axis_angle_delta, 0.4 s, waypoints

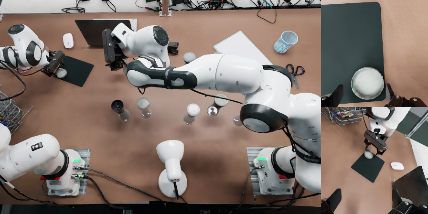R 461 285 292, 22 75 -63, 91 7 41, 89. L 531 645 43, -1 -1 -100, -91 42 1, 76. Camera -44 18 1044, 32 2 -95, -1 -100 -2

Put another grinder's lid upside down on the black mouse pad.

right position: 1.1 -1.5 -0.8; rotation: -0.08 0.92 -0.38 4.4
left position: 0.2 -3.9 5.0; rotation: -0.94 0.33 0.07 8.6; gripper: 8.9
